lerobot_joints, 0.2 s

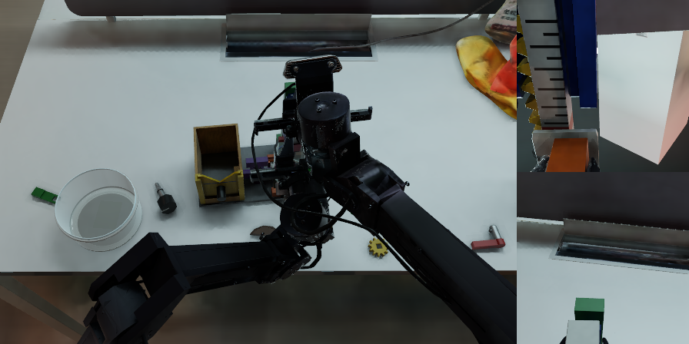R joints 35 99 90 -9 24 9, 480 -43 287, 92 19 -33, 19 -98 -1, 14. L joints -53 129 85 65 -62 -161, 455 -37 231, 97 18 14, -18 98 -1, 16. Camera -4 -5 852, 51 4 -86, 6 -100 0
{"right_j1.pos": 34.7, "right_j2.pos": 99.4, "right_j3.pos": 89.5, "right_j4.pos": -8.9, "right_j5.pos": 23.8, "right_j6.pos": 8.9, "right_grip.pos": 16, "left_j1.pos": -53.1, "left_j2.pos": 129.3, "left_j3.pos": 84.8, "left_j4.pos": 65.5, "left_j5.pos": -61.7, "left_j6.pos": -161.4, "left_grip.pos": 18}

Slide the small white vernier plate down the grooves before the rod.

{"right_j1.pos": 34.7, "right_j2.pos": 99.4, "right_j3.pos": 89.5, "right_j4.pos": -8.9, "right_j5.pos": 23.8, "right_j6.pos": 8.9, "right_grip.pos": 0, "left_j1.pos": -53.2, "left_j2.pos": 129.8, "left_j3.pos": 84.6, "left_j4.pos": 65.4, "left_j5.pos": -60.8, "left_j6.pos": -161.5, "left_grip.pos": 0}
